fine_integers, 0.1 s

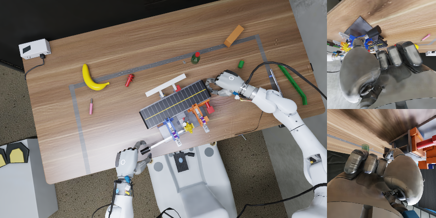R 552 -171 81, 14 47 -87, -95 -19 -25, 0, tips -53 -160 223, -53 -164 222, -28 -145 132, -7 -147 129, 13 -153 122. L 353 186 156, 10 -42 -90, 98 21 1, 38, tips -69 144 218, -70 192 220, -33 152 123, -12 154 120, 8 159 113. Camera 404 98 1133, 10 -3 -99, -28 -96 0
55169,-17133,8079,-20989,16231,2538,0,-5318,-16001,22338,-5343,-16376,22243,-2824,-14534,13190,-713,-14677,12903,1267,-15275,12191,35340,18580,15615,17396,21461,-3829,3768,-6921,14366,21839,-6954,19179,22003,-3261,15167,12271,-1170,15371,12039,825,15942,11320

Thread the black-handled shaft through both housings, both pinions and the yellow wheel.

54481,-16253,7779,-21070,16087,2730,0,-5316,-15999,22341,-5341,-16367,22239,-2824,-14534,13190,-713,-14676,12904,1267,-15276,12191,34970,19610,15518,17155,21178,-4224,4829,-7079,14023,21887,-7141,19657,22051,-3266,15178,12255,-1170,15371,12039,825,15942,11320
